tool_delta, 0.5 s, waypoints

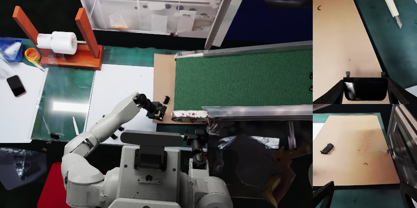R 244 1278 321, 3 39 92, 100 4 -4, 89. L 55 1368 430, 62 74 -24, -36 -1 -93, 56. Camera 1423, 2 94 35, 100 -2 0

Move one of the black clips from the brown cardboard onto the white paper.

R499502499500500500499 L426547433500500500494
